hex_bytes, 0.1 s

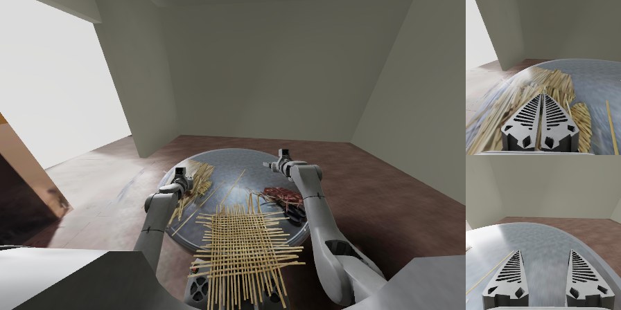R 275 449 753, 2 44 90, 100 -1 -2, 119. L -271 520 686, -9 42 90, 99 0 10, 3. Base. Camera 592, 0 46 89, 100 -1 0

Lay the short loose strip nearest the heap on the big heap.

80080080080080080002A8067E382581180B7F5FFD800800800
